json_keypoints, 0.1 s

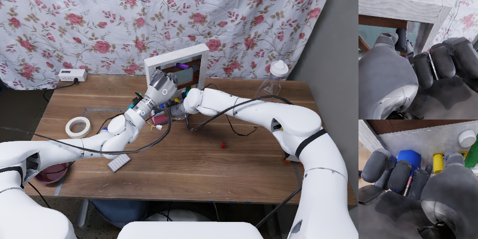R 697 22 151, 95 17 -24, 30 -64 71, 33, tips -40 -146 233, -37 -189 235, -13 -144 135, 8 -147 132, 29 -154 129. L 664 65 326, 96 16 -23, 28 -64 72, 16, tips -56 152 223, -58 179 224, -25 147 126, -5 153 128, 13 161 121. Camera -9 17 968, 59 -1 -81, 1 -100 2
{"right": {"points": [582.2, 1.2, 179.8, 688.9, 39.0, 131.9, 704.6, 5.0, 169.6], "thumb": [-40.2, -146.3, 233.2], "index": [-37.0, -189.1, 234.9], "middle": [-12.7, -143.6, 134.6], "ring": [7.8, -147.0, 131.7], "little": [28.6, -153.7, 128.9]}, "left": {"points": [548.4, 45.5, 353.5, 668.7, 53.7, 339.3, 658.6, 76.7, 313.3], "thumb": [-56.2, 152.5, 222.6], "index": [-57.6, 178.6, 223.9], "middle": [-24.9, 147.3, 126.0], "ring": [-5.1, 153.5, 128.1], "little": [12.8, 160.8, 120.5]}}

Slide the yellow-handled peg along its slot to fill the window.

{"right": {"points": [582.7, 1.3, 178.8, 689.2, 39.4, 130.3, 705.3, 4.9, 168.8], "middle": [-12.7, -143.6, 134.5]}, "left": {"points": [548.8, 45.5, 346.1, 666.5, 58.8, 324.2, 660.7, 71.7, 310.1], "thumb": [-56.1, 152.5, 222.6], "index": [-57.4, 178.0, 223.7]}}
